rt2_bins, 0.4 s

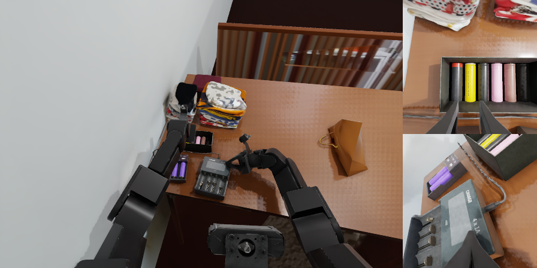R 530 -27 44, 11 88 -46, 76 -38 -53, 0. L 629 152 86, 49 -3 -87, -6 -100 0, 22. Camera 0 48 871, 63 4 -77, 5 -100 -1

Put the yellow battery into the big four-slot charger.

0 128 128 128 128 128 128 255 150 127 114 127 136 127 200
